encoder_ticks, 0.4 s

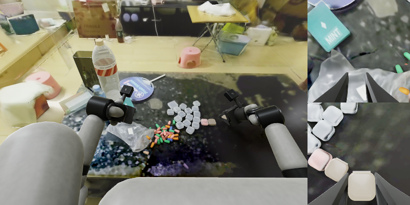R joints 14 31 10 -124 -8 55 -48, 520 -272 52, 55 31 -78, 50 -87 1, 34. L joints 11 26 -3 -137 21 78 -1, 491 168 92, 56 -19 -81, -31 -95 0, 23. Torso joints 281. Base. Camera 64 59 611, 70 0 -72, 0 -100 0
2203,2404,2160,640,1959,2669,1499,34,2178,2349,2008,485,2291,2940,2037,23,281,0,0,2048

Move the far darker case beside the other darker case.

2220,2432,2176,630,1967,2645,1474,27,2178,2349,2008,485,2291,2940,2037,23,281,0,0,2048
